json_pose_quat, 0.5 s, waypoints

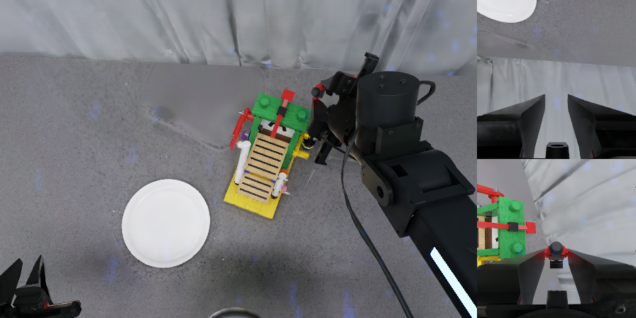R 504 -139 272, 77 18 -61, 63 -34 70, 28. L 246 282 281, 80 11 -59, -13 99 1, 27. Camera 235 0 768, 31 -1 -95, -2 -100 0
{"right": {"position": [0.504, -0.139, 0.272], "rotation": [0.182, 0.711, 0.546, 0.403], "gripper": 0.028}, "left": {"position": [0.246, 0.282, 0.281], "rotation": [0.454, -0.054, 0.889, 0.035], "gripper": 0.027}}

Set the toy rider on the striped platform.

{"right": {"position": [0.441, -0.068, 0.231], "rotation": [-0.080, 0.841, 0.337, 0.416], "gripper": 0.000}, "left": {"rotation": [0.454, -0.055, 0.889, 0.034]}}
